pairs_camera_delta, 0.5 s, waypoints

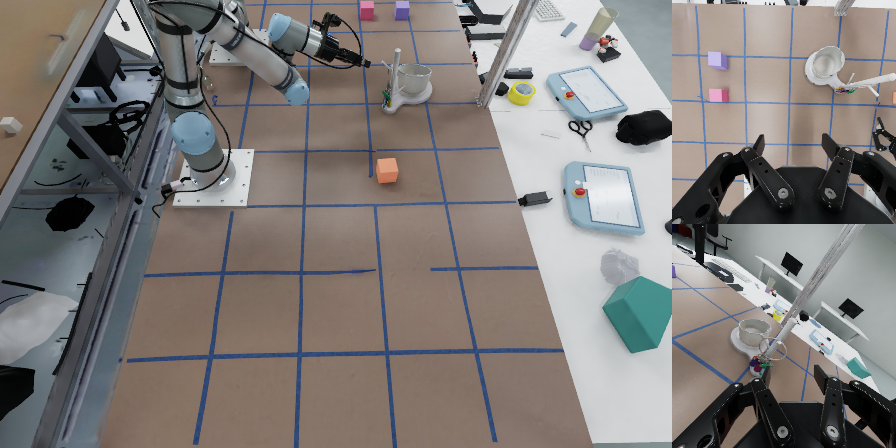R 95 -540 1172, 89 16 43, 33 44 -83, 69. L 73 -904 1200, 13 49 86, 5 86 -50, 88. Camera 998, -1 -49 -87

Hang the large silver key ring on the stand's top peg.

R: position x=-3 y=+0 z=+1 grip=+19 | L: position x=+0 y=+0 z=+0
